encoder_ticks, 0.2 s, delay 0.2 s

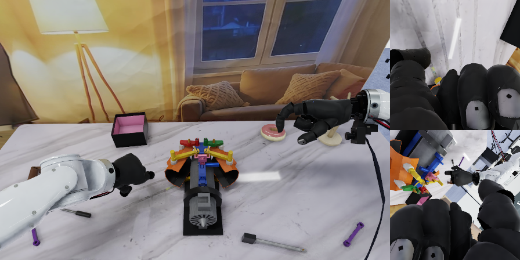R joints -43 -35 49 -66 40 -40 70, 457 -232 324, -55 67 -50, -83 -52 21, 42, tips -62 -105 192, -51 -158 205, -50 -116 104, -25 -109 113, -14 -106 108. L joints 65 -37 -42 -103 72 -22 -23, 469 180 112, 13 6 -99, 83 -56 7, 34, tips -23 116 209, -10 149 210, -23 116 122, -2 109 119, 11 106 111. Camera 88 -19 703, 71 2 -70, 1 -100 -2
1563,1645,2607,1292,2499,1591,2839,42,-62,-105,192,-51,-158,205,-50,-116,104,-25,-109,113,-14,-106,108,2786,1624,1570,874,2871,1801,1782,34,-23,116,209,-10,149,210,-23,116,122,-2,109,119,11,106,111

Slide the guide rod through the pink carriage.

1563,1645,2607,1292,2499,1591,2839,44,-62,-105,192,-51,-157,204,-50,-116,104,-25,-109,113,-14,-106,108,3018,1649,1367,867,2913,1840,1738,36,-23,116,209,-10,149,210,-23,116,122,-2,109,119,11,106,111
